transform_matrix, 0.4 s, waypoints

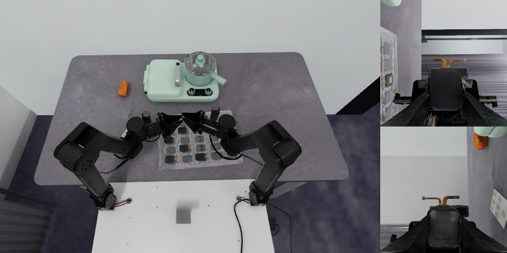R 304 -12 172, 44 90 0, 0 0 -100, 34. L 292 9 173, 41 -91 -1, 1 -1 100, 37. Camera -145 -11 916, 48 -3 -88, -3 -100 2
right matrix: 0.897 -0.004 0.443 0.304 -0.443 0.002 0.897 -0.012 -0.005 -1.000 0.000 0.172; gripper: 0.034
left matrix: 0.911 0.008 0.412 0.292 0.412 -0.006 -0.911 0.009 -0.005 1.000 -0.009 0.173; gripper: 0.037

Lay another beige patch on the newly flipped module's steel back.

right matrix: 0.897 -0.003 0.442 0.304 -0.442 0.003 0.897 -0.012 -0.004 -1.000 0.001 0.172; gripper: 0.027
left matrix: 0.911 0.007 0.412 0.289 0.412 -0.014 -0.911 0.019 -0.001 1.000 -0.016 0.172; gripper: 0.046
